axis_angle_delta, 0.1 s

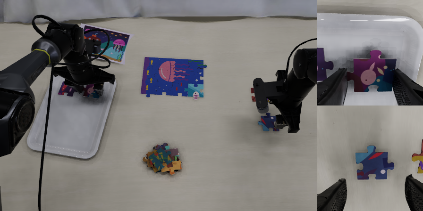R 354 -308 58, 0 -3 -100, 100 0 0, 63. L 437 197 33, -1 -4 -100, -17 -98 4, 54. Camera 4 -1 754, 47 0 -88, 1 -100 0

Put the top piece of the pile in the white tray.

right position: 0.0 0.0 0.0; gripper: 6.3
left position: 0.1 -0.2 -1.5; rotation: -0.89 -0.40 0.21 0.9; gripper: 4.8
